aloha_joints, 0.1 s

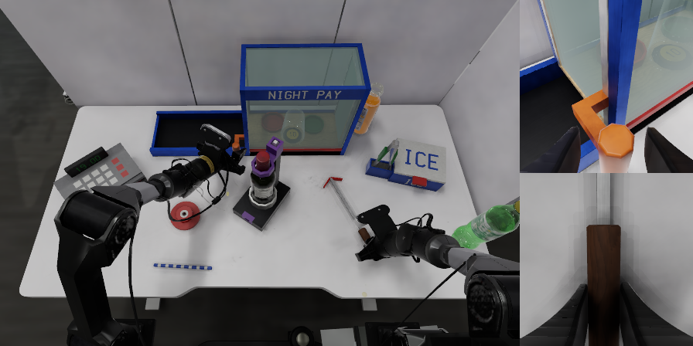R joints 1 92 -24 12 16 -36, 230 -285 14, 21 10 -97, 42 -91 0, 20. L joints -23 118 -62 25 -24 -17, 477 77 90, 72 -48 -50, -56 -83 0, 43. Camera -4 -9 855, 47 2 -88, 2 -100 -1
[-0.394, 2.062, -1.081, 0.445, -0.425, -0.302, 0.44, 0.023, 1.609, -0.428, 0.207, 0.283, -0.625, 0.20]

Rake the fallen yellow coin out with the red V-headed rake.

[-0.389, 2.037, -1.048, 0.446, -0.433, -0.302, 0.45, 0.023, 1.609, -0.428, 0.207, 0.283, -0.625, 0.07]
